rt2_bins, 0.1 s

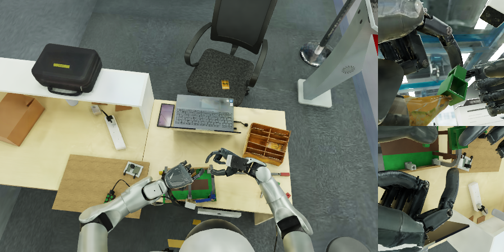R 407 -38 320, -44 86 -26, 84 49 21, 32, tips 26 108 127, 18 146 136, 2 107 74, -19 110 78, -39 109 74. L 388 6 301, 68 -61 -40, -9 48 -87, 32, tips 55 -113 114, 60 -153 130, 28 -105 68, 7 -114 72, -12 -119 68. Camera 74 43 1320, 46 1 -89, 5 -100 1

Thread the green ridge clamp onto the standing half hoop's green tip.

0 128 128 128 128 128 128 153 128 128 128 128 128 128 128 128 128 128 128 128 128 128 128 128 128 128 128 128 128 255 128 128 128 128 128 128 128 128 128 128 128 128 128 128 128
